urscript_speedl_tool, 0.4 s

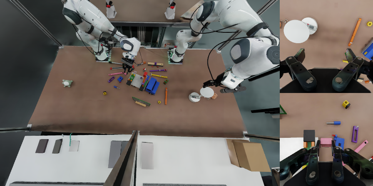R -153 866 527, -38 79 -48, -87 -13 48, 27. L 526 617 259, 3 100 4, -99 4 -10, 84. Camera 1053, 0 95 31, 100 0 0

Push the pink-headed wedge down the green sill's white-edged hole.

speedl(in_tool([-0.042, -0.042, -0.005, -0.14, 0.19, -0.23]), a=5) # right
rq_move(254) # right
speedl(in_tool([0.000, 0.000, 0.000, 0.00, 0.00, 0.00]), a=5) # left
rq_move(0) # left
